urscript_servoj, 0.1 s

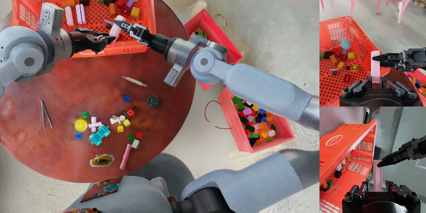R joints -107 -15 62 120 -16 0 10, 538 -137 828, 73 66 -20, -2 32 95, 37. L joints -59 -59 78 -101 -140 39 -20, 510 -103 826, 30 -57 -76, -73 -66 21, 18. Camera 141 -142 1561, 17 -5 -98, -28 -96 0
servoj([-1.8689, -0.2615, 1.0776, 2.0991, -0.2707, -0.0030, 0.1704]) # right
rq_move(164) # right
servoj([-1.0337, -1.0269, 1.3541, -1.7571, -2.4368, 0.6768, -0.3454]) # left
rq_move(211) # left

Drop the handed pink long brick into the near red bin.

servoj([-1.8673, -0.2679, 1.0820, 2.0951, -0.2665, -0.0023, 0.1642]) # right
rq_move(255) # right
rq_move(255) # left
